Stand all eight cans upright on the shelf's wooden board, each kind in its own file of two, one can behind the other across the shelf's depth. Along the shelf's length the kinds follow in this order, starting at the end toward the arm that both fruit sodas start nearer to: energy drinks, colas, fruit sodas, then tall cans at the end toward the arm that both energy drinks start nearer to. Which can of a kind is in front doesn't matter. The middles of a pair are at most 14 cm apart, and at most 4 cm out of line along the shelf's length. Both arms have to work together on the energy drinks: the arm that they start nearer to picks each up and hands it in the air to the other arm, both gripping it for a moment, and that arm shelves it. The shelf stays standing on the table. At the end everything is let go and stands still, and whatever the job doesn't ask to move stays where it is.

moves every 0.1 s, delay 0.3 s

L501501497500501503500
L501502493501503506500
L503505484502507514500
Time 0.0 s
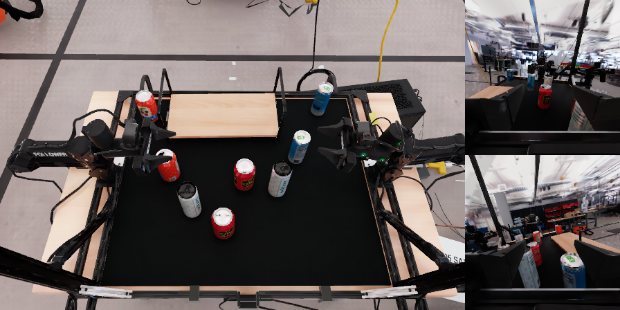C559 R560689378402488517515516597080 L455688371599490501500493400080

L504507478503509521500
L505509471505512527500
L505510469507513529500
L504511468508514530500
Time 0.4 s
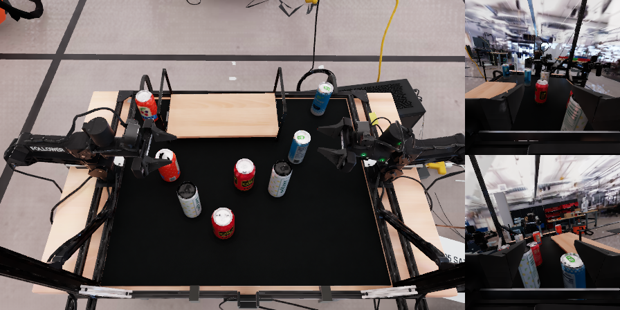C559 R560689378402488517515516597080 L456689366600503494494494400080

L504511467510515530500
L503509470510514527500
L502507473509513524500
L501505482507509516500
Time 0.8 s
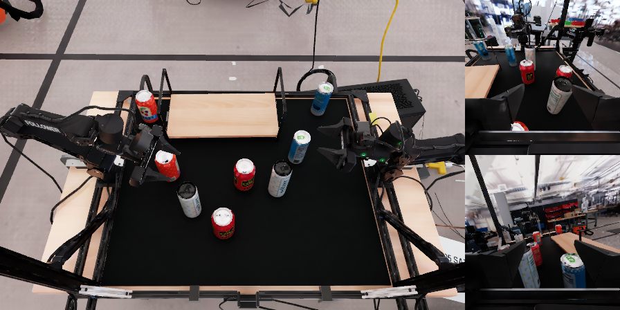C559 R560689378402488517515516597080 L457692356591537481480497402080

L501503488505506510500
L500502495502503505500
hold
hold
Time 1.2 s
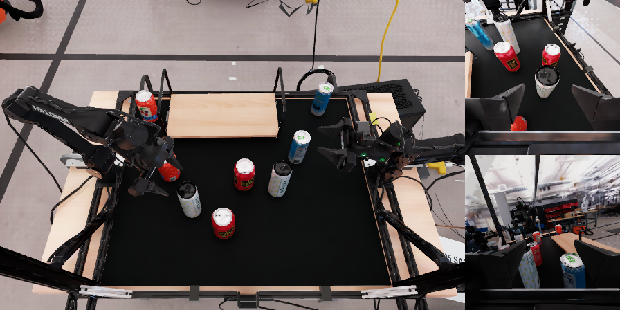C559 R560689378402488517515516597080 L458696345568568473463500407080

hold
hold
R497500498500499499500 L506507498
R493500495500499498500 L511514495
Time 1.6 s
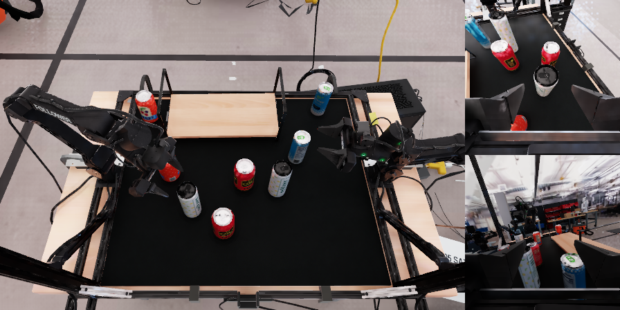C559 R560689378402488517515516597080 L458696344565571473462500408080

R485499489500497495500 L515522493
R479498484500495492500 L518527492
R471498479501493490500 L516526493
R465499474501491488500 L513520495
R459499469502490486500 L508512497500499500462
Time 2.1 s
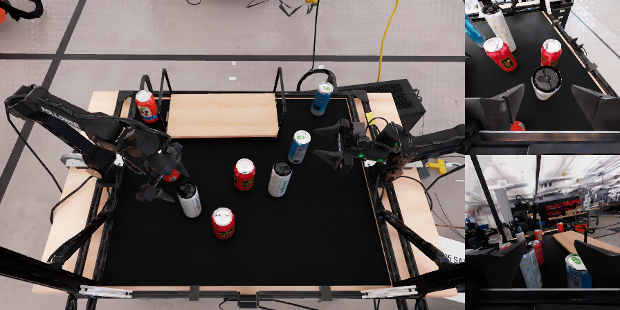C559 R557689376402491516514516598080 L462701342564572473461500408080

R455499465502489485500 L505506499500499499462
R454501464503489485500 L502503499500500500474
R454504464504488484500 L500502500500500500485
R455506465505488485500 L499494500501500500485
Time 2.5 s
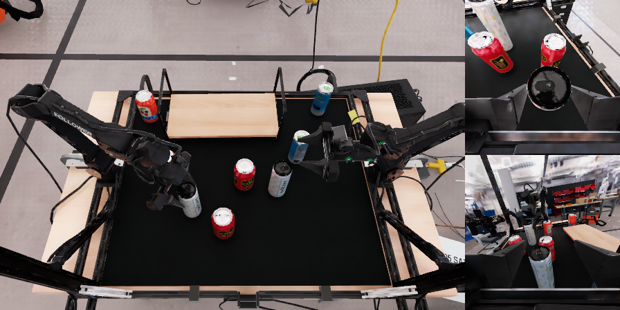C559 R542689364401511502503511599080 L467709340565571473462500408063

R456508464505487485500 L499487500501500500485
R457513464505488486500 L502473506500499500490
R457516464505488487500 L506460511499497499490
R460519467505489489500 L516460530499493499490
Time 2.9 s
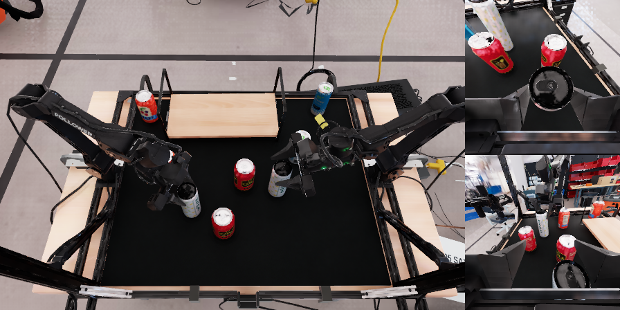C559 R523691350406533487489507599080 L467709340564572474462501408058

R463520470505490491500 L523467545500489499490
R471519474504491492500 L530476558500486499490
R476515479504493494500 L533481563500485499490
R484509486503495496500 L535484566500484499490
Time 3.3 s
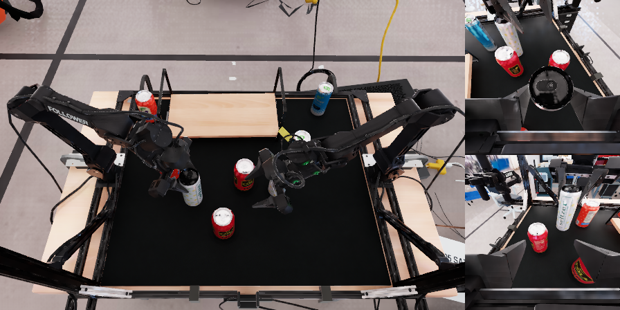C559 R506698336417550476474503597080 L472696348566572478468500405058

R490507492501497498500 L535485565500484499490
R496504497 L535487565500484499490
R499502499 L535487565500484499490
L535487565500484499490
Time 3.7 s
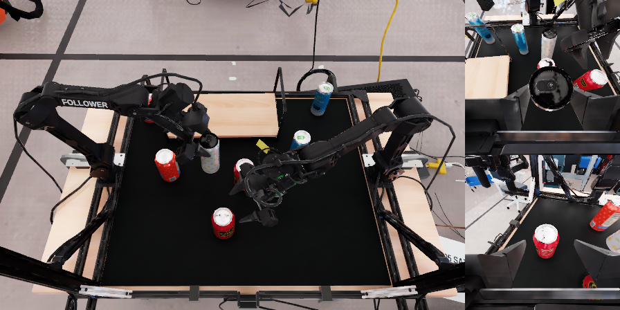C559 R498703328423557471466501594080 L485689373569572493490501401058

L535487565500484499490
L535488566500484499490
L535488566500484499490
L535490566501483498490
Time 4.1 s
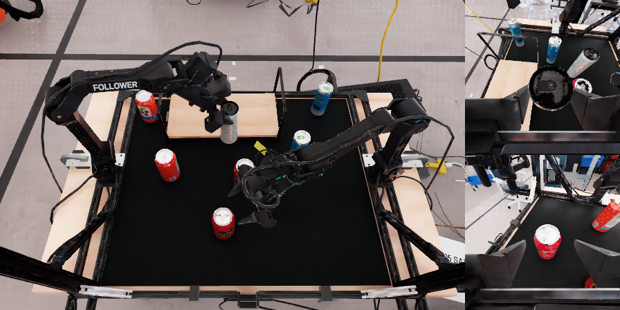C559 R497704328423557471465501594080 L499685399569572509512500401058

L534491566501483498490
L531500557500485499490
L527508549500488499490
L517521531501492499490
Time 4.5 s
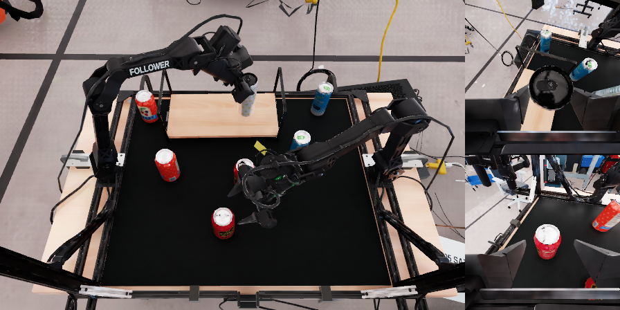C559 R498704328423557471465501594080 L514683426566571524534500406058

L510529518501496499490
L504529507
L502523503
L501514501
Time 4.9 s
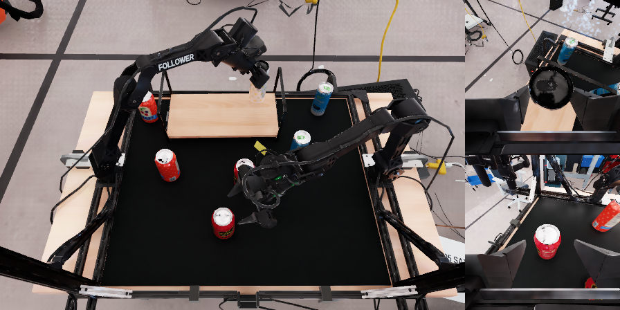C559 R498704328423557471465501594080 L522688442561572533547500412058

L501507500
hold
hold
hold
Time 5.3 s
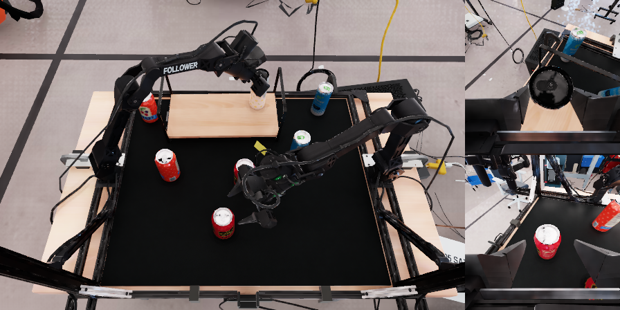C559 R498704328423557471465501594080 L523699444561571535549501413058

hold
R494507497 L500500500500500500514
R489514495 L500500500500500500514
R483521493 L500500500500500500511
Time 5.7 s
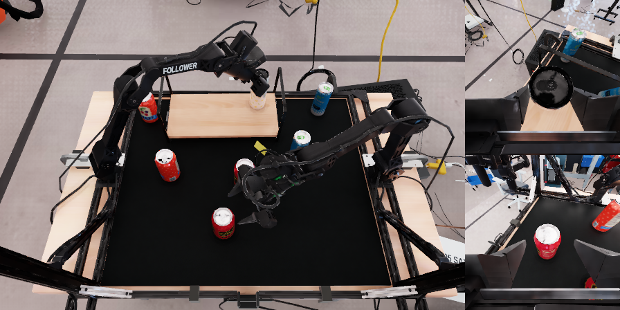C559 R498704328423557471465501594080 L523699444562571535549501413058

R479525492
R482524492 L498497499
R485520494 L496493497
R491512497500500500471 L490483494
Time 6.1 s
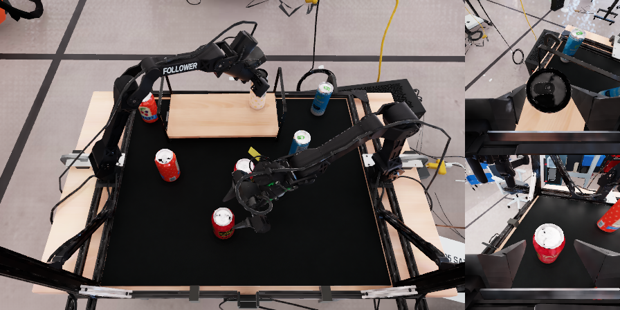C559 R493710326424557470465501594080 L524699444562570535548501413070

R495506498500500500471 L484475491
R498501499500500500481 L478473487500500501509
R499501500500501500486 L475475484499501501509
R500493500500501500486 L467485476498503502506
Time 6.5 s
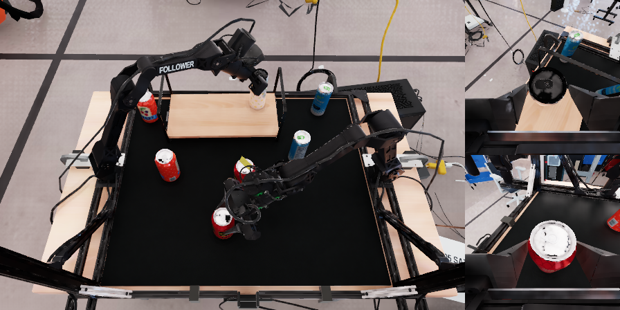C559 R488717324424558470464501593070 L522696443562570535548501412070

R500484500500500500486 L460493470499505503500
R499470506500501501490 L457502465499507504500
R498457512499502501490 L456507464498507505500
R492456534499507502490 L455509464498507504500
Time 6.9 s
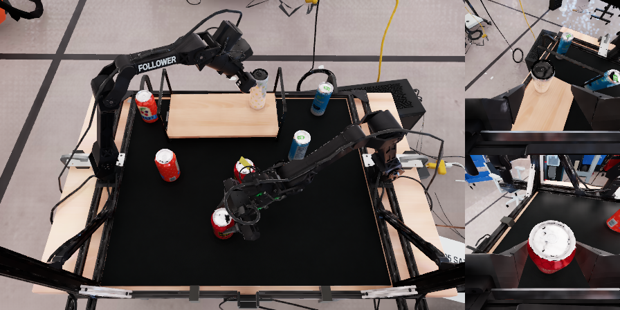C559 R488717324424558471465501594066 L510686434562572532546500411078

R488462552499511502490 L456511463498508504500
R486472566500514501490 L456512463498508505500
R487478572500515501490 L456512464499508505500
R490482574500515501490 L455513464499507505500
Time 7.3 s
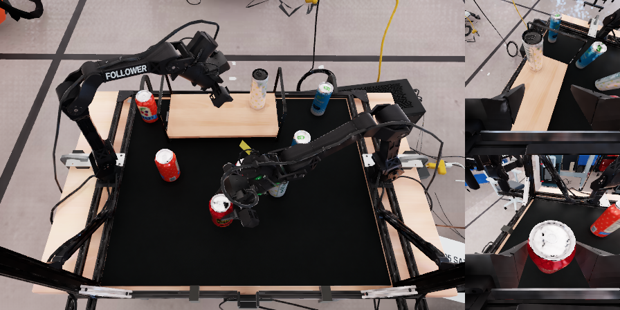C559 R486704332422558475470501596066 L492688420560576524537500407078

R494484575500514501490 L456513463499507504500
R497485575500514501490 L457513463499508505500
R499486574500514502490 L457514463499508505500
R498486574500514502490 L457514462499508505500
